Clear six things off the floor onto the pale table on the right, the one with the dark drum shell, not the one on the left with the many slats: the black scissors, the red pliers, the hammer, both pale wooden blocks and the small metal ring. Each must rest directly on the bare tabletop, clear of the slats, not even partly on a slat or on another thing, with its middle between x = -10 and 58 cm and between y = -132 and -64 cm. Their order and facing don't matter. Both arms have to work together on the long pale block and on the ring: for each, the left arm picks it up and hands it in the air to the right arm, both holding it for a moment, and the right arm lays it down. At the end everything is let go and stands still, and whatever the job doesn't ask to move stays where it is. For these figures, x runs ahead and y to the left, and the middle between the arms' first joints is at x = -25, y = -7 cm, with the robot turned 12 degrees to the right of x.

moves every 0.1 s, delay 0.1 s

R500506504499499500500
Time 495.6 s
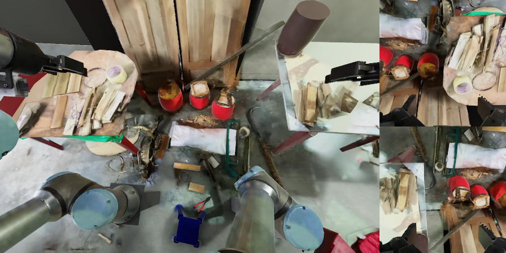C567 R601586318502589546400498508088 L410586333501589546400498506088

R501522514497495500500
R499548528493490501500
R492575541489485500500
R479598547486482500500
R462617545484479498500
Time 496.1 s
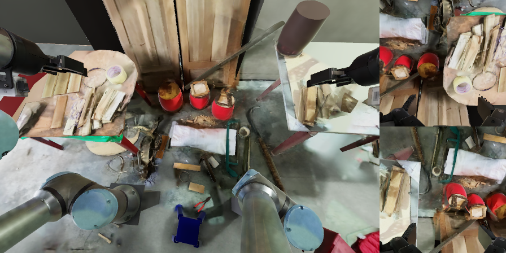C567 R599605328496593537400498495088 L410586333501589546400498506088

R445629535483477497500
R432634520483476495500
R427629502484476494500
R429618486486478493500
R438599476488480493500
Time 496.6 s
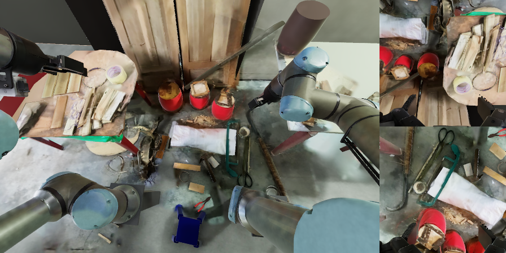C567 R573662339494599510408499460088 L410586333501589546400498506088

R452575473491485494500
R471546480494490496500
R488520490498496498500
R497505498
hold
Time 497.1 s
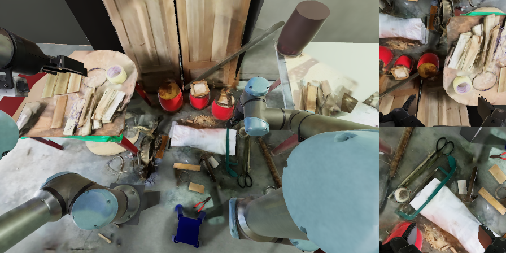C567 R556688331500600499417499445088 L410586333501589546400498506088

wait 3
R499502501
R494508504500498500500
R487518509501496501500
R479529513501494501500
R472539515502494502500
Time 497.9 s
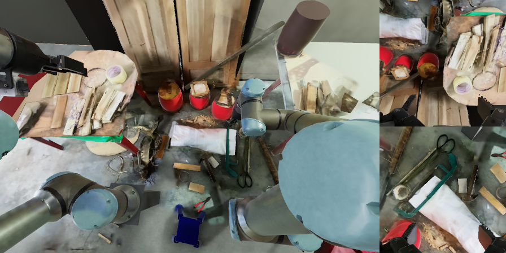C567 R554691332500600499418500443088 L410586333501589546400498506088

R464549514502492502500
R457558512503491503500
R451567507503489503500
R447575499503489503500
R444581489503488503500
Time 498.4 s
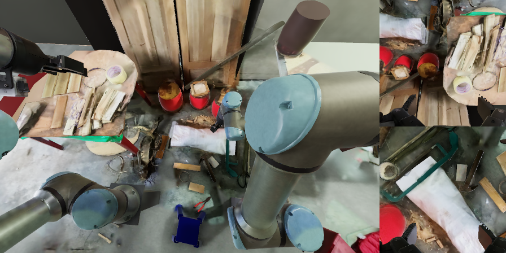C567 R538713338496600503426500433088 L410586333501589546400498506088

R442586478502487503500
R443588467502486504500
R446590454502486504500
R451588442503486504500
R457586432503487504500
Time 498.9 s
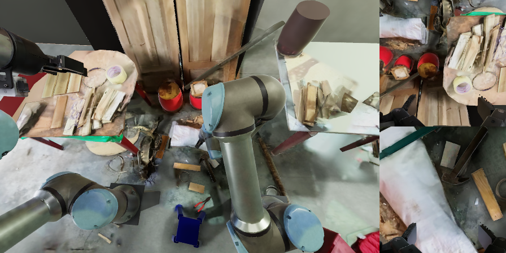C567 R510756325489599507443499418088 L410586333501589546400498506088

R466580424502487504500
R475574418502487505500
R485566415501487504500
R493558415501488504500
R500549419501490503500
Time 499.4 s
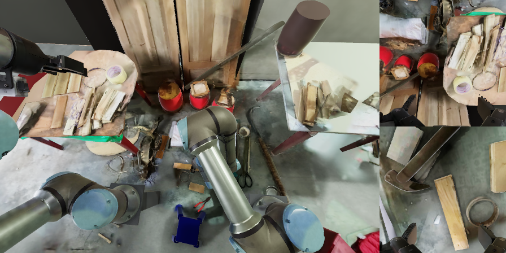C567 R497790290481598507461500408088 L410586333501589546400498506088

R505540426501491503500
R508531435501492503500
R509523447500493502500
R509516460500495502500
R506509476500497501500
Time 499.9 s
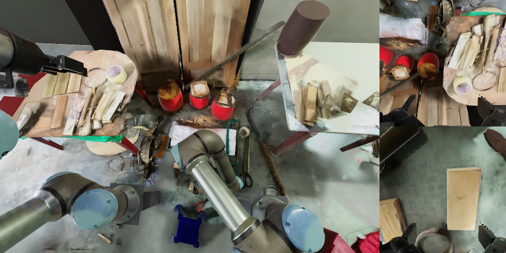C567 R499806260476597506474500403088 L410586333501589546400498506088

R503504489
R500501497
hold
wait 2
R502506497500500500492
R502511495500500500492
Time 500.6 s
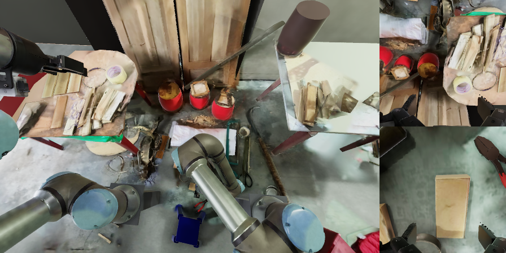C567 R500807256475597506476499403088 L410586333501589546400498506088

R503515493500500500492
R502513494
R502514496
R500515498
R500516499
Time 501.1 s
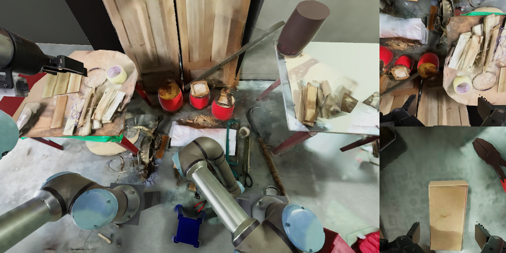C567 R501814253475597506476499403080 L410586333501589546400498506088

R501516499
R501513499
R501510500
R500508500
R500505500500500500460
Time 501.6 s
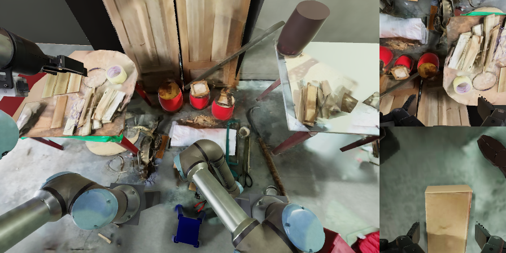C567 R501819253475597506476499403080 L410586333501589546400498506088

R500502500500500500460
R500499500500500500460
R500499500500500500460
R500500500500500500460
R500500500500500500460
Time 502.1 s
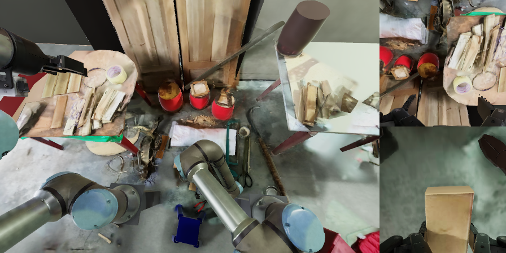C567 R501820253475597506476499403057 L410586333501589546400498506088

R500492500500500500460
R500485500
R500468502
R500458504
R503445514
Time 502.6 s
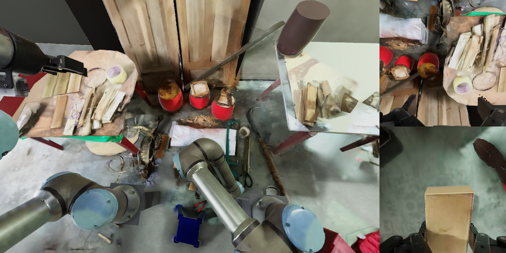C567 R501813253475597506476499403057 L410586333501589546400498506088

R506442522
R510442534
R511446538
R514450544
R515452545
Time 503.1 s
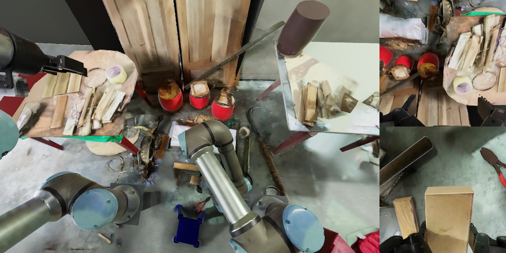C567 R505791263475597506476499403057 L410586333501589546400498506088

R518455548
R518457549
R520459551500501500490
R520459551
R521460551
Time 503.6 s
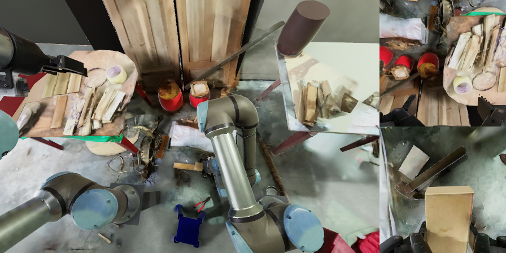C567 R514769287475597506475499403057 L410586333501589546400498506088

R522461551
R523461551
R524461551
R525461550500501500490
R526461550
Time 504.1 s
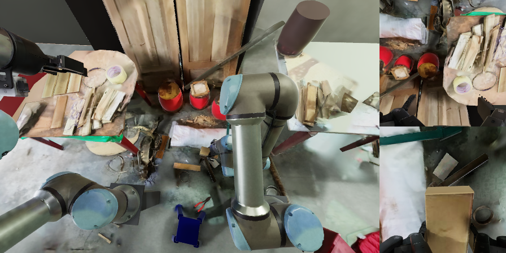C567 R524751310475597505475499403057 L410586333501589546400498506088

R527461549
R528460548
R529460547
R530459546501501501490
R531458545
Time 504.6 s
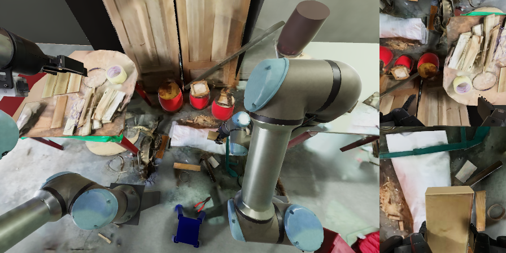C567 R537733331475597505474499403057 L410586333501589546400498506088

R532456543
R533455541
R534454538
R536453535
R536452533500501500490
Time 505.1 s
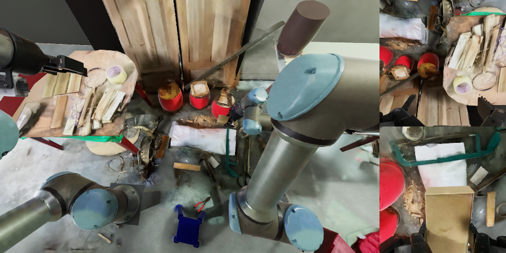C567 R552714349475597506473499404057 L410586333501589546400498506088

R538451529
R538450527
R537451521
R535453517
R529461510
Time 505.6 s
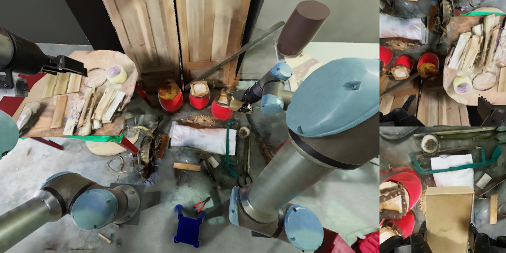C567 R567694360475597506472499404057 L410586333501589546400498506088

R525467508
R513482504
R507491502
hold
hold
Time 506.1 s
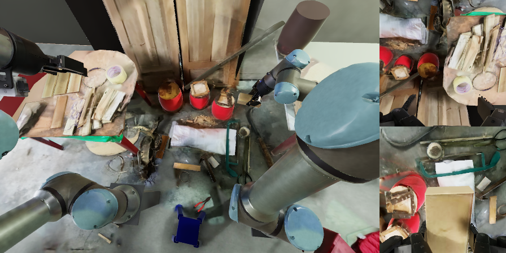C567 R576682363475597506472499404057 L410586333501589546400498506088

hold
R503499503500502499490
R511498512500505499490
R524496526500510499490
R538496539499515499490
R551495548499519499490
R562494555499523499490
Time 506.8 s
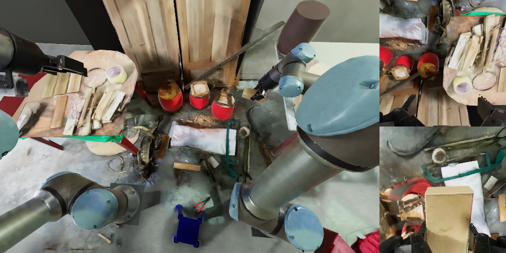C567 R583680371477597509462499407057 L410586333501589546400498506088

R573493559499526499490
R582494561498530499490
R590495560499532498490
R596496557499533499490
R600496551500534499490
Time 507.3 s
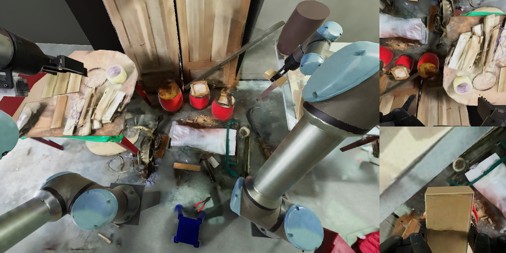C567 R621677400485598516424499435057 L410586333501589546400498506088

R602497545500534500490
R601499537501534500490
R599500530501533500490
R594501521501531500490
R587502515501529500490
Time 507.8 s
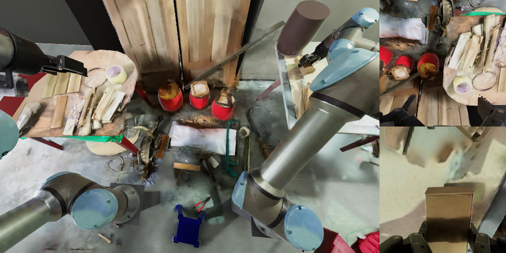C567 R667675418496597522401500483057 L410586333501589546400498506088

R578503509502526500490
R566503504502523500490
R553503501502519500490
R539503499501514501490
R524503499501508501490
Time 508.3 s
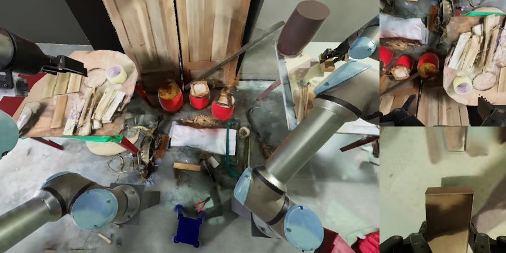C567 R699676421505597525402500520057 L410586333501589546400498506088

R511502499500503500490
R502502500
hold
hold
hold
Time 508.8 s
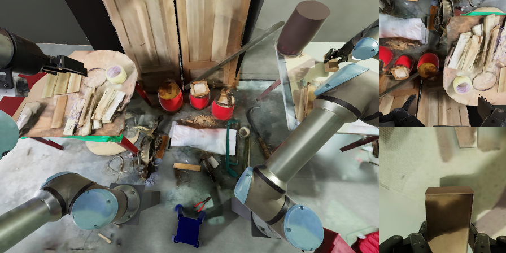C567 R704676421506597525403500525057 L410586333501589546400498506088

hold
R500507501
R500513500
R500517500
R500517500
R500511500
R500507500
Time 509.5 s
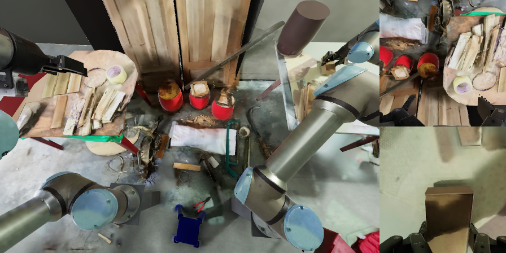C567 R703681421506597525403500525057 L410586333501589546400498506088

R500505500
R500503500500500500519
R500501500500500500519
R500500500500500501519
R500499500500500500514
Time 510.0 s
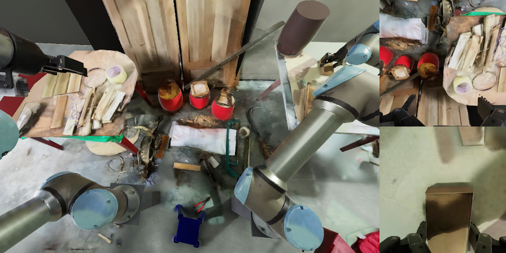C567 R703683421506597525403500525061 L410586333501589546400498506088

R500493500
R501487499
R501468501
R501456501
R500450501501500500467
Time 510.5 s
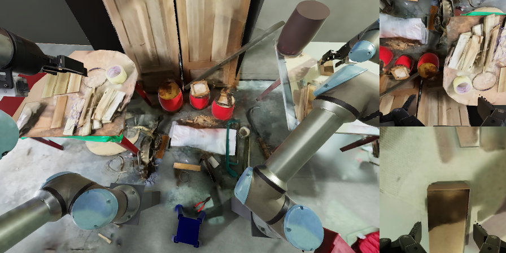C567 R703678421506597524403500525075 L410586333501589546400498506088

R500452500501500500467
R500469500501500500467
R501484500500500500484
R501497500
R501497500
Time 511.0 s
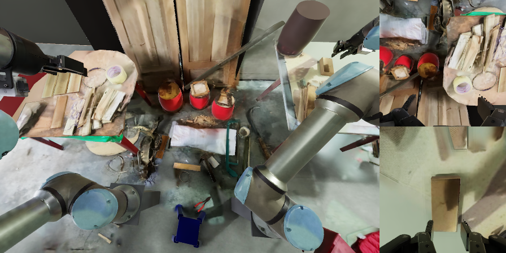C567 R703664421506597525403499525042 L410586333501589546400498506088

hold
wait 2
R496502501
R482505505500498500500
R461510512499495500500
R438513518499491500500
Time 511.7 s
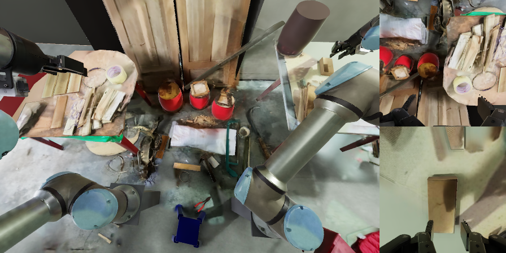C567 R699665422505597524403499524042 L410586333501589546400498506088

R418519519498489500500
R400524517498486500500
R384527511498485499500
R372530503497483499500
R363531491497482499500
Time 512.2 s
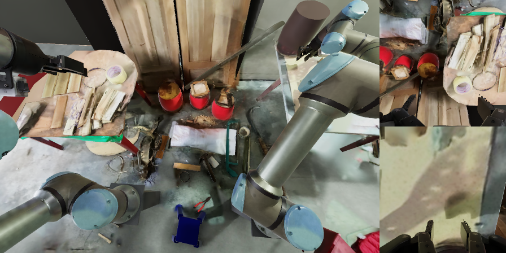C567 R657677429500598521400500504042 L410586333501589546400498506088

R358532479497480500500
R357532464497480500500
R360531451497480499500
R368528440497481499500
R378526430497481499500
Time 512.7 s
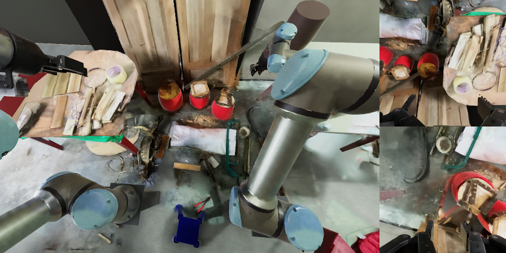C567 R599691418496599516403499476042 L410586333501589546400498506088

R391523424497482499500
R405520421498483499500
R420517423498485499500
R436513429499487499500
R451510439499489499500
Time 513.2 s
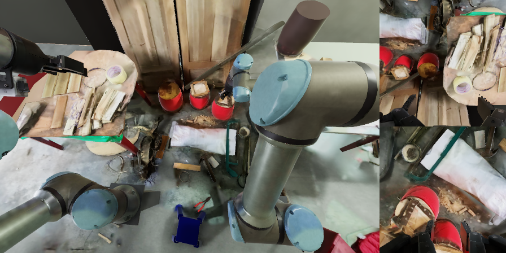C567 R547703380493599509414499449042 L410586333501589546400498506088

R466506454499492499500
R480503472499495499500
R492500489
R498499498
hold
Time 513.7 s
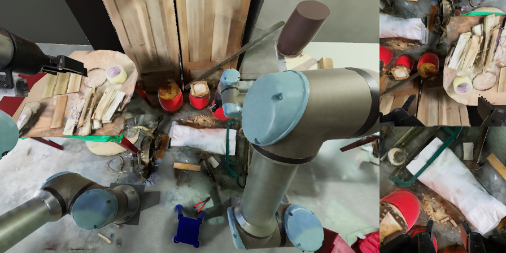C567 R535706364494600507419499441042 L410586333501589546400498506088

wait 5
R496504498500498500500
R484518492500494500500
R466539481499488499500
R449561467498483497500
R438578452498477496500
R432591434498472495500
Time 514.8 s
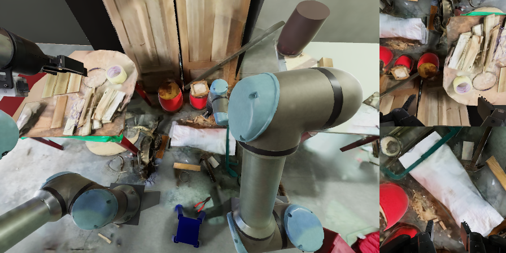C567 R522720357495600506430501428042 L410586333501589546400498506088

R431600414498468495500
R457566438499479496500
R463567426499477496500
R467575407499473496500
R472567416498476496500
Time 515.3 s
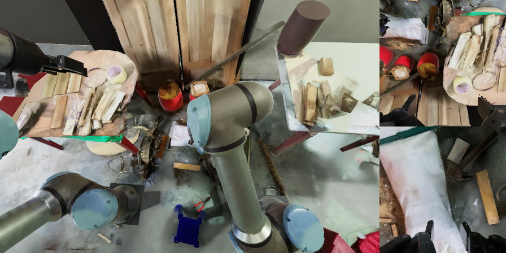C567 R500750332499600504459503409042 L410586333501589546400498506088

R485563411498476496500
R495566397499472495500
R497558407499475496500
R511550411499476496500
R523549405499474495500
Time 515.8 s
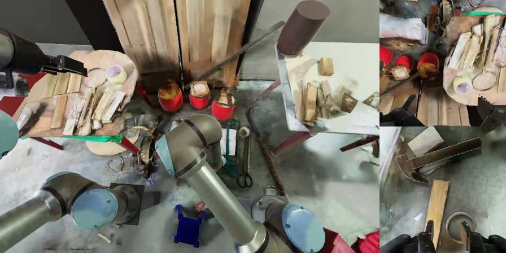C567 R490784284505600503505503400042 L410586333501589546400498506088

R540561375499466493500
R551548393500469494500
R555536411500473495500
R552525431500477496500
R542516451500483497500
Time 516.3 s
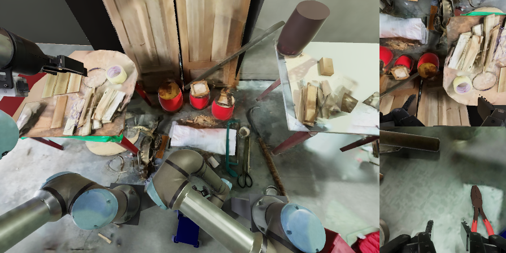C567 R506804242510599506546501411042 L410586333501589546400498506088

R528509471500490498500
R514504487500496499500
R505501496
R503500499
R503501499
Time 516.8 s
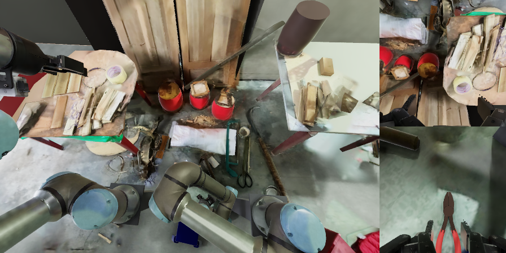C567 R517808229511599508560500420042 L410586333501589546400498506088

R502501499
R502501499
R502500499
R502500499
R502500499
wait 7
R501506500
R502512501
R502517501
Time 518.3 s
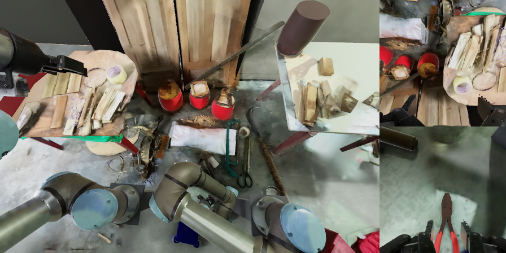C567 R518809228512599508559500420042 L410586333501589546400498506088

R502516501
R502516501
R503516501
R503517501
R503516501
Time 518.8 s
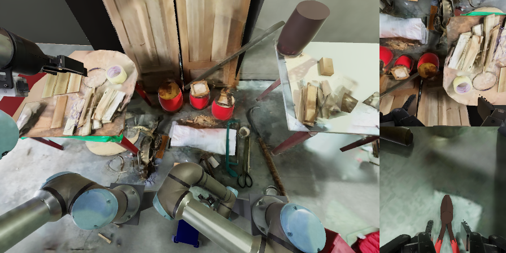C567 R519816229511599508559500420042 L410586333501589546400498506088

R501513502
R501509502
R500504501500500500460
R500502500500500500460
R499500500500500500460
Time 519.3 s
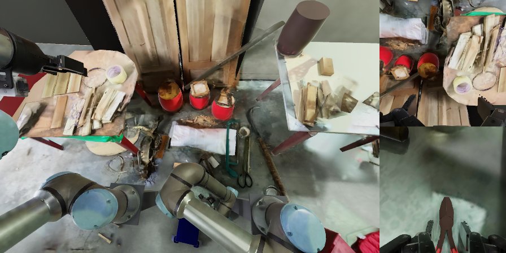C567 R520821229512599508559500419033 L410586333501589546400498506088

R499500500500500500475
R499500500500500500479
R499500500500500500479
R499493500500500500479
R499486500
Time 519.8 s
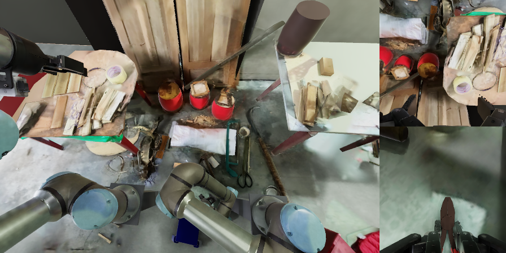C567 R520821229512599508559500419021 L410586333501589546400498506088

R498469503
R497457505
R495445515500503500490
R493442523500506500490
R491443536500511500490
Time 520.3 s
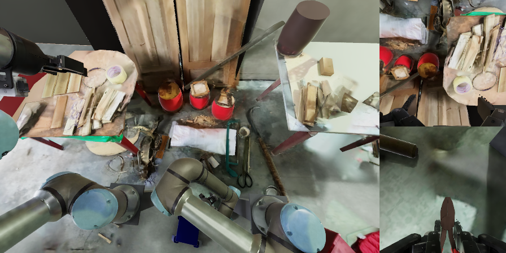C567 R519804232512599507557499418021 L410586333501589546400498506088

R491446540500515500490
R490450546500518500490
R490452547501519500490
R490455550501519501490
R491456552501519501490
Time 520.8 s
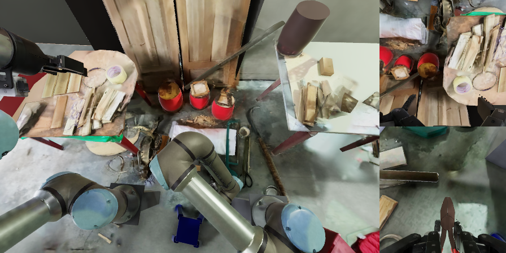C567 R516780251514599504535499406021 L410586333501589546400498506088

R492458554500519500490
R492458554500519500490
R493459555500519500490
R494460555500519501490
R495461556500519500490
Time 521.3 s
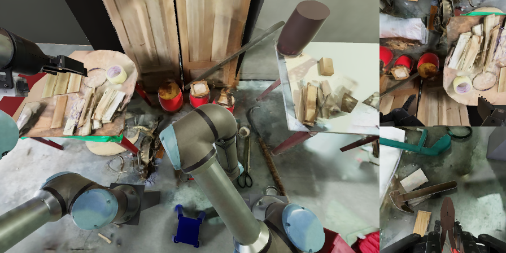C567 R513762275515599500505499400021 L410586333501589546400498506088

R495461556501519500490
R496460557501519500490
R497461557501519500490
R499461558500519501490
R499461557500519500490
